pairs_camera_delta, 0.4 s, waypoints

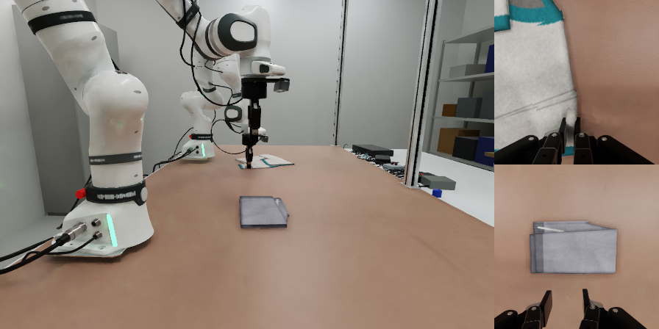R 20 -82 844, 0 98 22, 6 22 -97, 40. L 9 8 1493, -1 98 20, 11 20 -97, 12. Camera 340, 0 -98 -21

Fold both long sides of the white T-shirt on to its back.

R: position x=+13 y=-34 z=+28 rotation rx=+6.5 ry=-14.3 rz=-10.4 grip=+19 | L: position x=+2 y=-63 z=-10 rotation rx=+0.1 ry=+0.6 rz=+1.5 grip=-12
